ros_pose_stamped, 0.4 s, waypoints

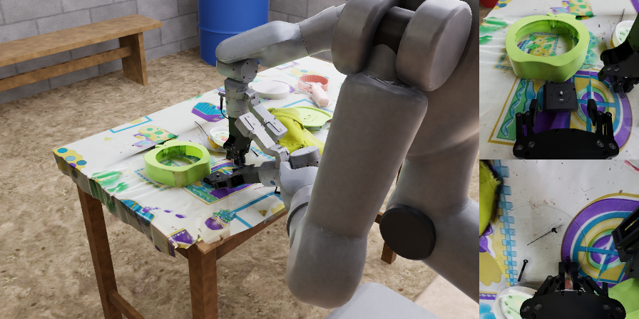R 497 -21 16, -1 -4 -100, -3 100 -4, 9. L 448 75 29, 89 5 -45, 4 -100 -3, 69. Camera -249 744 658, 60 -61 -52, -72 -70 0
right_pose: {position: {x: 0.4973, y: -0.0206, z: 0.0160}, orientation: {x: 0.014, y: -1.000, z: 0.018, w: 0.005}}
right_gripper: {position: 0.0088}
left_pose: {position: {x: 0.4475, y: 0.0748, z: 0.0288}, orientation: {x: -0.851, y: -0.006, z: -0.525, w: 0.024}}
left_gripper: {position: 0.0694}

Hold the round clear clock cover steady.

right_pose: {position: {x: 0.4973, y: -0.0204, z: 0.0134}, orientation: {x: 0.014, y: -1.000, z: 0.018, w: 0.006}}
right_gripper: {position: 0.0090}
left_pose: {position: {x: 0.4561, y: 0.0766, z: 0.0240}, orientation: {x: -0.850, y: -0.007, z: -0.526, w: 0.024}}
